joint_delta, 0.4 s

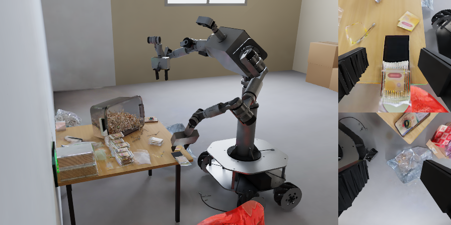R joints 157 -19 -67 -114 90 139 9, 247 -479 331, -8 1 -100, 64 -77 -6, 72. L joints -6 31 -1 -94 -84 26 38, 369 204 71, 2 -60 -80, -100 -2 -2, 72. Camera 988 1742 901, -32 -88 -34, -94 34 0

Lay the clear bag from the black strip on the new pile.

R500500500500500500500499 L511501471588326578742499
